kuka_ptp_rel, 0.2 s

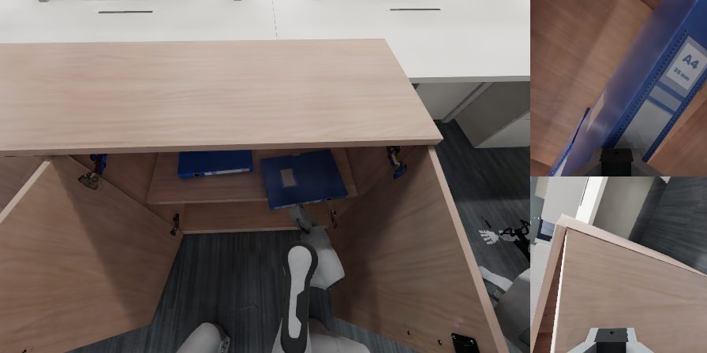R joints -11 -50 -22 -101 26 97 78, 223 -415 837, 82 29 -49, -37 -39 -85, 0. L joints 48 -51 -78 -118 32 154 17, 489 -162 505, 95 24 -20, -4 -54 -84, 0. Camera 221 -11 1248, 48 -3 -88, -4 -100 1

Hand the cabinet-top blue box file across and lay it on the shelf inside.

R: PTP_REL {A1 0.00, A2 -0.02, A3 -0.01, A4 -0.03, A5 0.12, A6 0.05, A7 0.00}
L: PTP_REL {A1 2.10, A2 1.67, A3 -1.34, A4 2.04, A5 -3.63, A6 -0.64, A7 -3.46}
